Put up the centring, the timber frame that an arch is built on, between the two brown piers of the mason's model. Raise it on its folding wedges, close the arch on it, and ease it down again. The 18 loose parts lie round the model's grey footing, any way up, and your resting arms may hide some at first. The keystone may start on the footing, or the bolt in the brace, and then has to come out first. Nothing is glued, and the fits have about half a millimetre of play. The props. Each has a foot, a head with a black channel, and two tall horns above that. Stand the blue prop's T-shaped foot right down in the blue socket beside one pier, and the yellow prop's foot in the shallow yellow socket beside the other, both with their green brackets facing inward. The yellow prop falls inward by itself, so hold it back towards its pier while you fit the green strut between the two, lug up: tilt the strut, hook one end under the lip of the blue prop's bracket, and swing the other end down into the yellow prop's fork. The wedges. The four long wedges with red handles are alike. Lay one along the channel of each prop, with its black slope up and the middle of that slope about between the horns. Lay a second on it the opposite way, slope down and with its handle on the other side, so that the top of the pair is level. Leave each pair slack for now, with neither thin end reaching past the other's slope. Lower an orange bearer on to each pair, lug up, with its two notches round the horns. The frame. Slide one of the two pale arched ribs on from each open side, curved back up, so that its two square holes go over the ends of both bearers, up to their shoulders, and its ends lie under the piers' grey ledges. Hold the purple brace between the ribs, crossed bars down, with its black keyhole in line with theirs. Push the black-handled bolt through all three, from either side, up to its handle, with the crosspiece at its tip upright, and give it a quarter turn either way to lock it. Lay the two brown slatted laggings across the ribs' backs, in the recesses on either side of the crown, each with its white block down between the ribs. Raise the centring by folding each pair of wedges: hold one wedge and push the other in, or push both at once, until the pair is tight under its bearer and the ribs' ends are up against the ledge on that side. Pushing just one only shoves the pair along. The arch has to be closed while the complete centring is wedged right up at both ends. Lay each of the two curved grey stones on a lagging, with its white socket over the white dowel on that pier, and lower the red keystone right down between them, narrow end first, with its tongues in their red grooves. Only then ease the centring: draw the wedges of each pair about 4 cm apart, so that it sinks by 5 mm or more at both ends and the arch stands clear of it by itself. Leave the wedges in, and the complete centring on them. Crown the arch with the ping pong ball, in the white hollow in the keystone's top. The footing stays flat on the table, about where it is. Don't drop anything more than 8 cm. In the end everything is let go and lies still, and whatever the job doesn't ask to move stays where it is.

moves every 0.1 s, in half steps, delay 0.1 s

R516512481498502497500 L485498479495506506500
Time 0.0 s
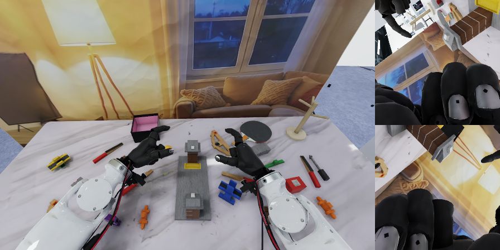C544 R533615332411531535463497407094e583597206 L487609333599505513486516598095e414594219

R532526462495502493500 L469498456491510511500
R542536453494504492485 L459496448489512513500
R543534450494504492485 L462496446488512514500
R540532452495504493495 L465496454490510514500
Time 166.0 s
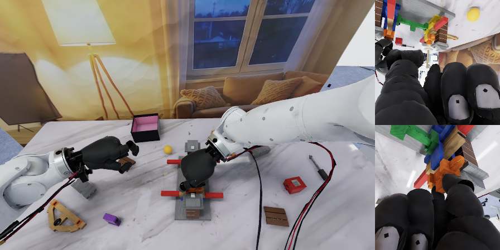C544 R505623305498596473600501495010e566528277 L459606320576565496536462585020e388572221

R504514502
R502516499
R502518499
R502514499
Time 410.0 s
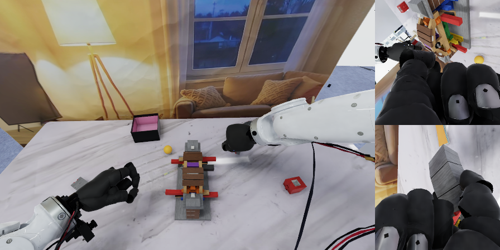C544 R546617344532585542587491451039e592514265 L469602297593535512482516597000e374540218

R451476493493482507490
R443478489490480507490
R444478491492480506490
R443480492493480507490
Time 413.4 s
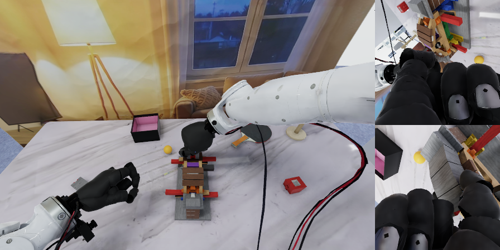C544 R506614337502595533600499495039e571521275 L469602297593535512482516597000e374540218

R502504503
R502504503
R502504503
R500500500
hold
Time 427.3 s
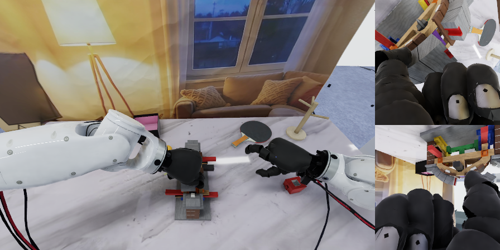C544 R553607317438578511536540416048e619532239 L502609310503595530600498499040e401543262

L516506498
L507510500
L503514500
L503516498
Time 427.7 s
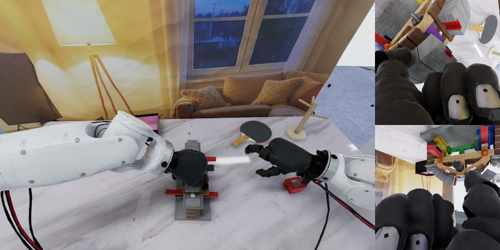C544 R553607317438578511536540416048e619532239 L505611310502595531600499497040e403544264

L503516498
L505516497
L503510498
L502504499
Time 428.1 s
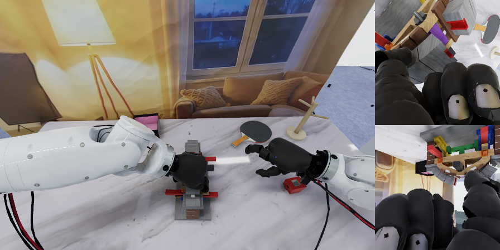C544 R553607317438578511536540416048e619532239 L505613310502595531600499497040e404545264

hold
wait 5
L500504497
L501506494
L500508493
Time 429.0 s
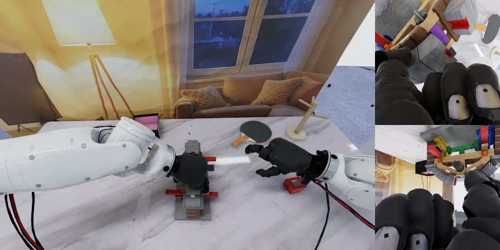C544 R553607317438578511536540416048e619532239 L506614309502595531600499497040e404545264

L500508493
L500510493
L499512491
L499510491
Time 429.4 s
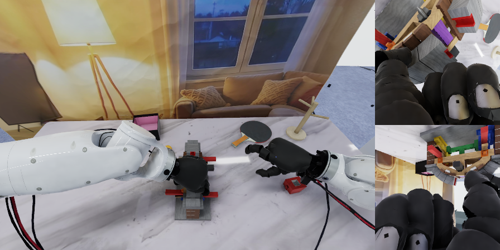C544 R553607317438578511536540416048e619532239 L506615309503595532600498497040e404546264

L497508492
L500500500
L500500500
hold
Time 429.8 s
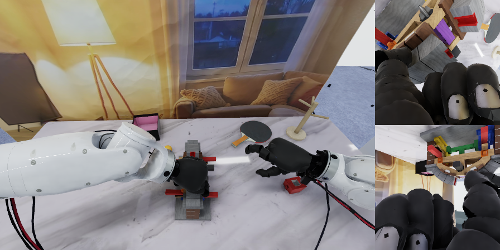C544 R553607317438578511536540416048e619532239 L506616308502595531600499497040e404546264

hold
hold
L500498500502500499514
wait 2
L499500498500500500493
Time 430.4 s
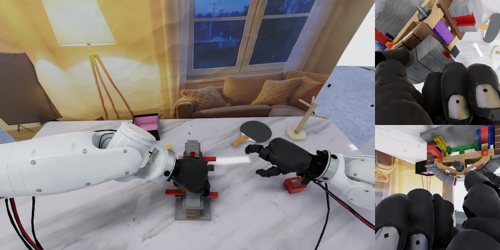C544 R553607317438578511536540416048e619532239 L506616308503595532600498497046e404546264

L497500500500500500491
L498502501
hold
hold
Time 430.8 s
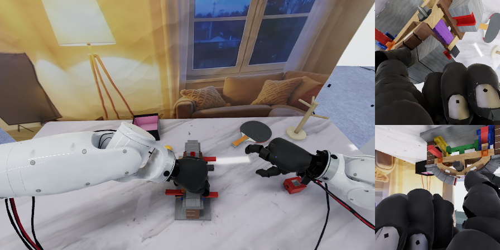C544 R554607317438578511536540416048e619532239 L506616308503595532600498497041e404546264

hold
L500500500500500500510
L500500500500500500510
L500500500500500500505
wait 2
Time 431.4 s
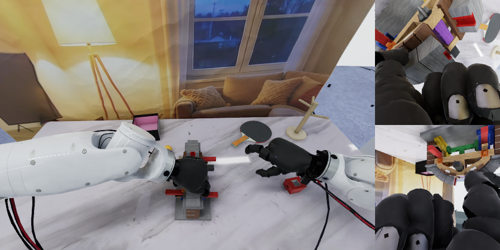C544 R554607317438578511536540416048e619532239 L506616308503595532600498497047e404546264

hold
L500492497
L499484496
L497474492
L497470492
L497462490
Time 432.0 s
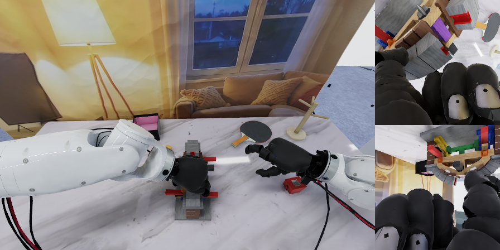C544 R554607317438578511536540416048e619532239 L506612307503595532600498497047e402545263

L499456488
L498470494
L499488498
hold
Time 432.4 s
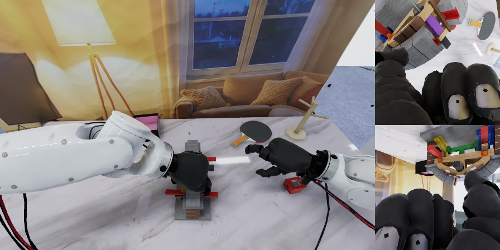C544 R554607317438578511536540416048e619532239 L505606306503595532600498497047e400543262

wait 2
R526512501496504491500 L479498505492492489500
R550526501493510483500 L458498510487484478500
R564530501492512479500 L449502514487482478500
R564532501494512477500 L455504510488484479500
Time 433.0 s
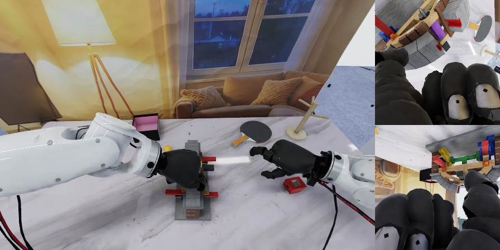C544 R562612317447584510536532412048e620531236 L500606307512596526599486505047e395543257

R558528503495510479500 L464502508489486481500
R560528502493512480500 L463504509488486484500
R564530504492512479500 L464502511487486482500
R561530503492512479500 L464502511490488483500
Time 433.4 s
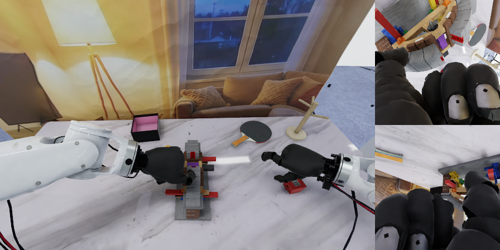C544 R574618317462592508533522408048e622530233 L493605308524595519595473516047e389545250

R561528503495512479505 L461502511490488483500
R563530502494512477505 L461502511489486481500
R563530502492510479500 L461504511490486483500
R561528503493510480500 L463504509487486482500
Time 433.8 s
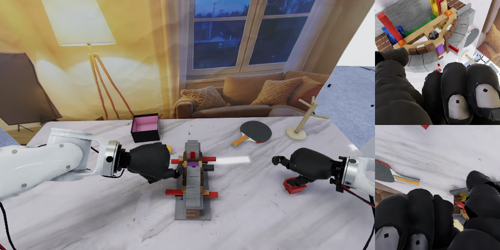C544 R585624317476597506529514405052e622530231 L487605310534593516590463525047e386545246

R563532502494512477500e503508493 L461502511486486480500
R554530501493510480500e501508494 L463504509490486483500
R552528500494510482500 L456504511489484481500
R556530502493510480500 L451502510485482476500
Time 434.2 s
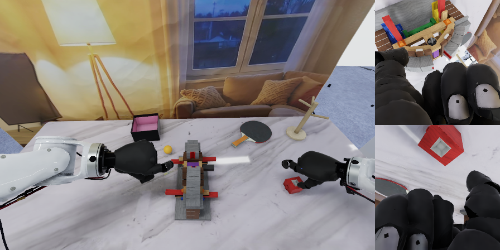C544 R597630317491600503523505403052e623530231 L480605311546588511581453536047e383546241

R537534501495506486500 L444504515484480474500
R520534501497504492500 L448506513484482474500
R508524497 L464508508490488485500
R503510498 L470506506492490489500
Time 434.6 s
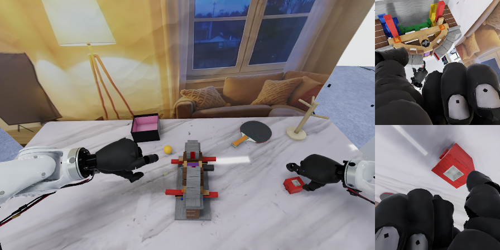C544 R603636318500600500520500402052e622531233 L470604314560580509566445551047e381547237

L473500507491490484500
L469506508491490487500
L476506505493492490500
L481504504494494492500
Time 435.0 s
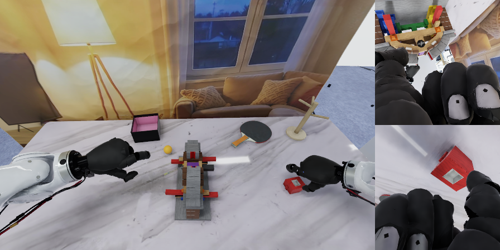C544 R603637318500600500519500402052e621531234 L465604315567574509557442558047e381547235

L482502503495494493500
L482502503495494493500
L482502503494494492500
L483504504494494492500
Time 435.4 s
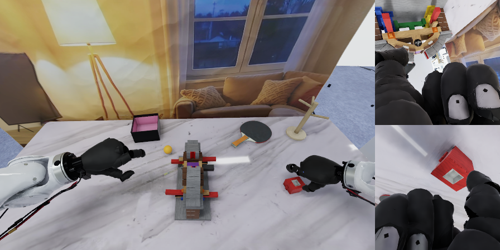C544 R604637318500600500519500402052e621532234 L462604316571570509551441562047e380548234

L487504502497496495500
L494504499
hold
hold
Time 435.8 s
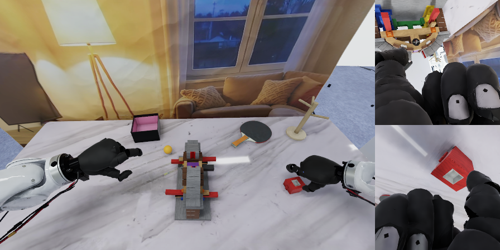C544 R604637318500600500519500402052e621532235 L460604316573568509548440564047e380548234

hold
R502520499
R502536499
R499532496
R499524498
R498522501
